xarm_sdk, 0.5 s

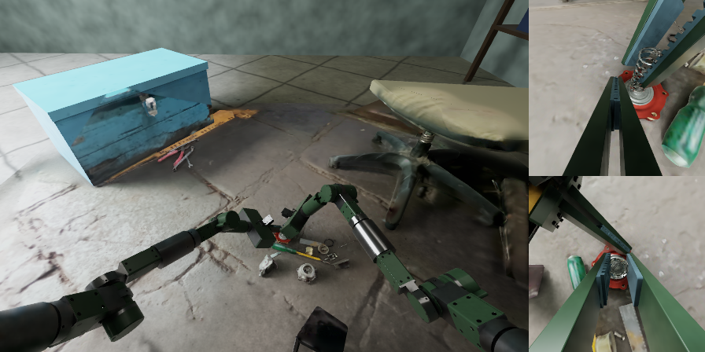R 716 -74 50, 24 38 -90, 85 -53 0, 18. L 733 -50 24, 38 -72 -58, -88 -47 0, 0. Base. Camera 136 1 818, 75 0 -66, 0 -100 0
right.set_servo_cartesian([716.1, -74.3, 50.2, 179.9, -26.5, 57.9])
right.set_gripper_position(180)
left.set_servo_cartesian([733.1, -50.0, 24.0, -179.9, -54.3, -61.9])
left.set_gripper_position(0)
base.move(0.0, 0.0, 0.0)

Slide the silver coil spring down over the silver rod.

right.set_servo_cartesian([714.1, -72.8, 49.2, 180.0, -26.5, 57.9])
right.set_gripper_position(48)
left.set_servo_cartesian([731.7, -49.1, 22.4, -180.0, -53.2, -62.2])
base.move(0.0, -0.2, 0.0)
